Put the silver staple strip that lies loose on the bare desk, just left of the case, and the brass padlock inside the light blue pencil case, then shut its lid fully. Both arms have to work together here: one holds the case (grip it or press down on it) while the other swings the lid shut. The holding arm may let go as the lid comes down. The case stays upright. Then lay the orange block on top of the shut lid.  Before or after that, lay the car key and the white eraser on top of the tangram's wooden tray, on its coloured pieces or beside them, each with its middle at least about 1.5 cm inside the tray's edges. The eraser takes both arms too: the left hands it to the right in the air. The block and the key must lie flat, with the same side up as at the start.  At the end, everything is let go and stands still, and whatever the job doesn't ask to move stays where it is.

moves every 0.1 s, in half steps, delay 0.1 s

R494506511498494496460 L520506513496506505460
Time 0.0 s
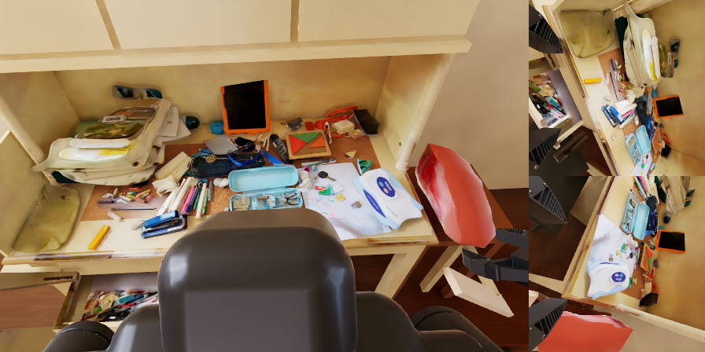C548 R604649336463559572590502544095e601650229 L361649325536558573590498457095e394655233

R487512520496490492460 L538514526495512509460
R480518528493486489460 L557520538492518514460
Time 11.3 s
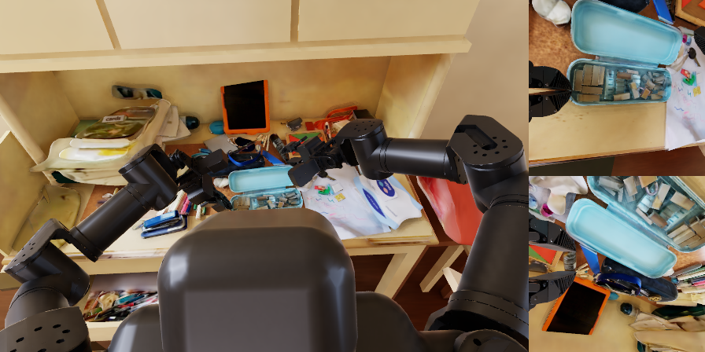C548 R518674435444555562453418531028e590601334 L470695395551586507514499401000e402639315

R518524561525486504500
R506534538507500501500
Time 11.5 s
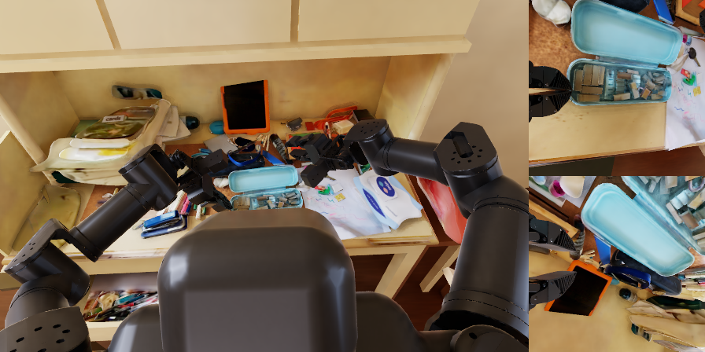C548 R519676441439548563453414521028e587605335 L470695395551586507514499401000e402639315

R493518515
R501506506
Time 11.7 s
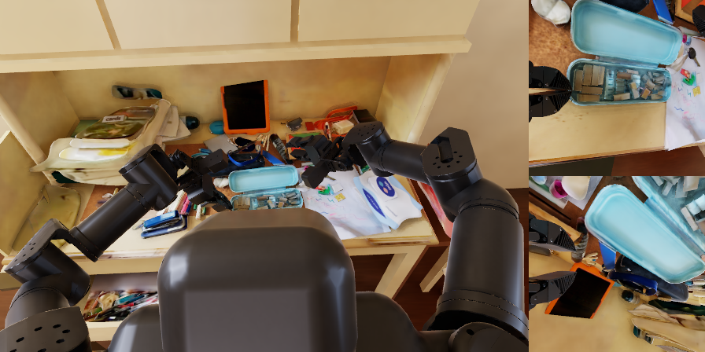C548 R519679443439547564453414519028e584609336 L470695395551586507514499401000e402639315

R505496504
hold
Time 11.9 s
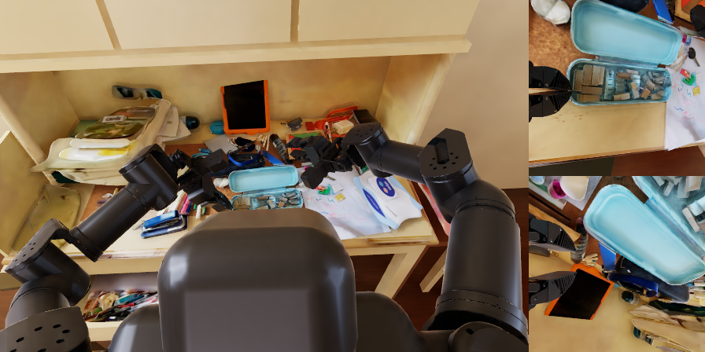C548 R519679444439547564453414519028e583609337 L470695395551586507514499401000e402639315

hold
R499504502500500500540 L501502498
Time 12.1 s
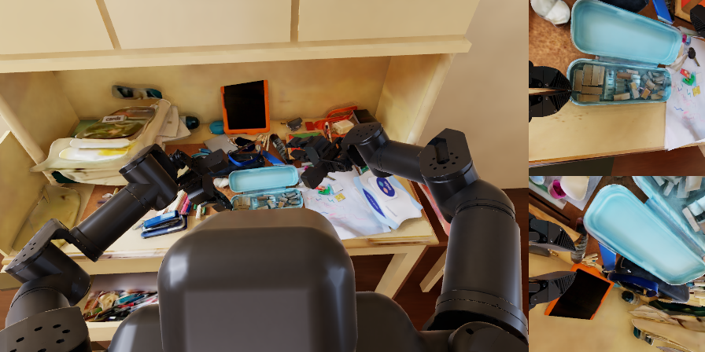C548 R519679444439547564453414519028e583609337 L470695395551586507514499401000e402639315

R496512502500500500540 L501504498
R494520501500500500540
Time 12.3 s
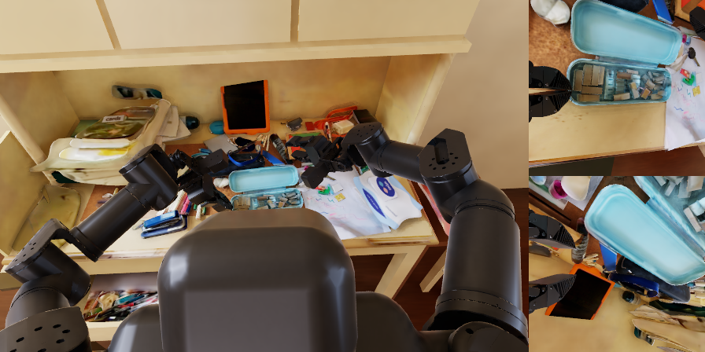C548 R519680444439547564453414519046e583610337 L470695395551586507514500401000e402639315

R494522501500500500539
R493520499500500500528
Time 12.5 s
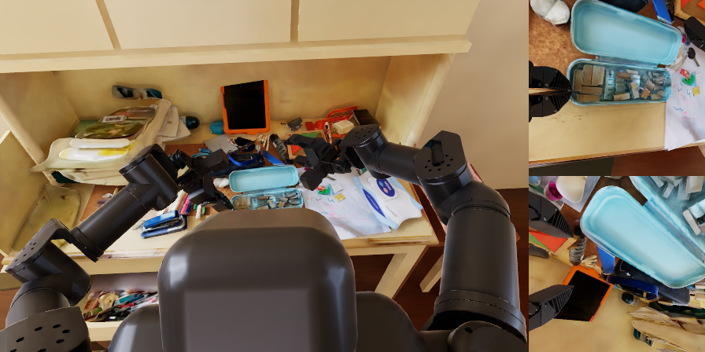C548 R518682444439547564453414519071e581611337 L470695395551586507513500401000e402639315

R490520500500500500517
R484516498500500500507
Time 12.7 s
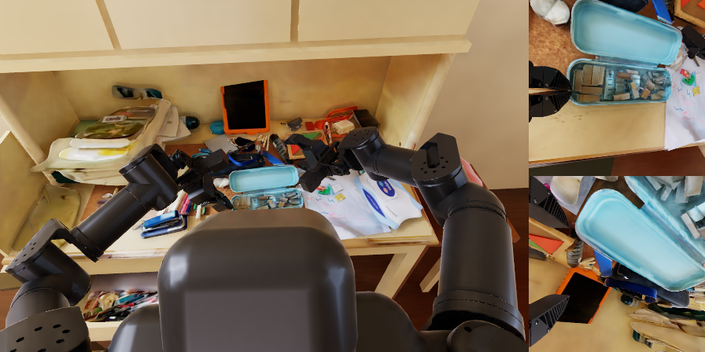C548 R517684444439547564453414519093e580613337 L470695395551586507513500401000e402639315

R479510494
R479498488
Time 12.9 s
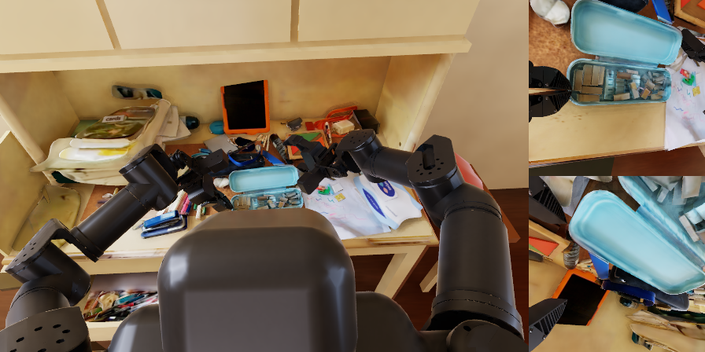C548 R516685444439547564453414519095e579613337 L470695395551586507513500401000e402639315

R481490485
R495474483
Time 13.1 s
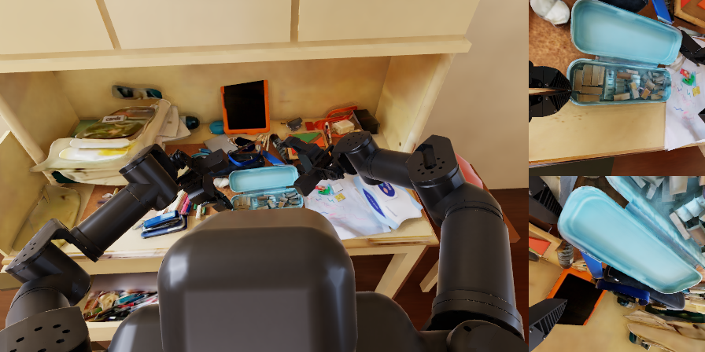C548 R514685442439547564453414519095e581612337 L470695395551586507513500401000e402639315

R502466481
R503464474
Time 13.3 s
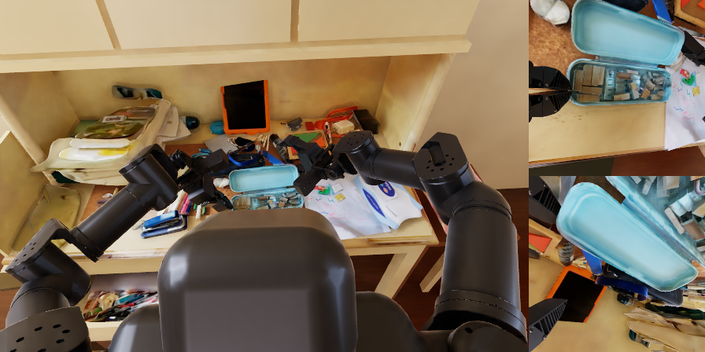C548 R514682441439547564454413519095e583610336 L470695395551586507513500401000e402639315

R504468470
R502474463
